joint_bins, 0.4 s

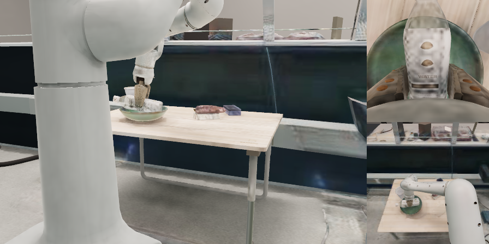R joints 4 55 60 73 -38 67 -42, 585 143 68, -3 19 -98, 97 23 2, 64. Camera -550 -470 268, 92 34 -21, 34 -94 0

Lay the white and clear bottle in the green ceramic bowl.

128 128 128 128 128 128 128 167
